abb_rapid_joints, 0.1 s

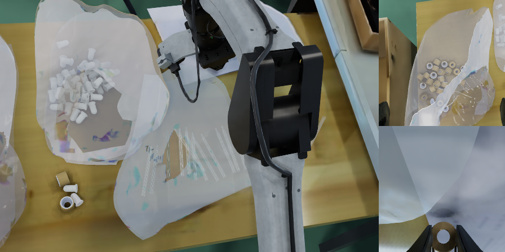R joints 11 146 131 -75 22 -93, 492 -223 31, 6 -37 -93, 97 23 -3, 20. L joints 13 77 99 -83 7 11, 279 291 314, 50 -1 -87, -1 -100 0, 98. Camera 9 -5 707, 44 -20 -88, -9 -98 18
T_ROB_R: MoveAbsJ [10.6,145.6,130.5,-75.2,21.8,-93.4], vmax, fine, tool0;
T_ROB_R: g_MoveTo 20.5;
T_ROB_L: MoveAbsJ [12.9,76.9,99.3,-83.3,6.6,11.3], vmax, fine, tool0;
T_ROB_L: g_MoveTo 98.1;

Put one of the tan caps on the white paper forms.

T_ROB_R: MoveAbsJ [10.7,146.2,131.2,-75.2,21.8,-92.9], vmax, fine, tool0;
T_ROB_R: g_MoveTo 14.3;
T_ROB_L: g_MoveTo 98.2;
